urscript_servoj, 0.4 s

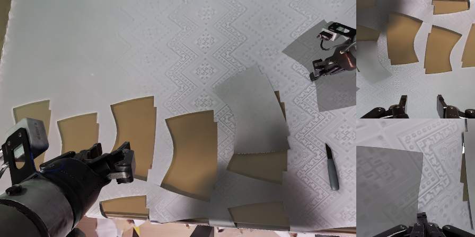R joints 92 -52 90 -124 -66 -8, 649 -68 19, -7 40 -91, -15 90 41, 0. L joints 69 -124 115 -105 -80 -20, 388 377 397, 45 2 -89, -3 100 1, 48. Camera 359 172 806, 20 21 -96, 4 -98 -21
servoj([1.6029, -0.9004, 1.5688, -2.1692, -1.1507, -0.1428]) # right
rq_move(255) # right
servoj([1.2106, -2.1707, 2.0009, -1.8249, -1.3927, -0.3411]) # left
rq_move(116) # left

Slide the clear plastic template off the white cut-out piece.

servoj([1.5751, -0.8950, 1.5407, -2.1329, -1.1553, -0.1725]) # right
servoj([1.1048, -1.9123, 2.0902, -1.9911, -1.4517, -0.4600]) # left
rq_move(255) # left
